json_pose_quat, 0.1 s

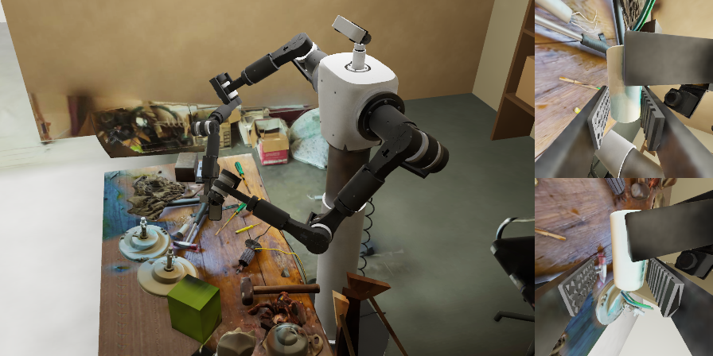R 557 -28 169, 32 72 -61, 26 56 79, 50. L 535 -3 174, -17 -77 -61, -24 -57 79, 26. Camera 871 1473 1297, -28 -78 -56, -94 34 0
{"right": {"position": [0.557, -0.028, 0.169], "rotation": [0.091, 0.191, 0.878, 0.429], "gripper": 0.050}, "left": {"position": [0.535, -0.003, 0.174], "rotation": [0.442, 0.885, -0.149, -0.022], "gripper": 0.026}}

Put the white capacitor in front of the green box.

{"right": {"position": [0.555, -0.052, 0.179], "rotation": [0.101, 0.246, 0.878, 0.398]}, "left": {"position": [0.543, 0.032, 0.184], "rotation": [0.409, 0.893, -0.189, -0.025], "gripper": 0.000}}
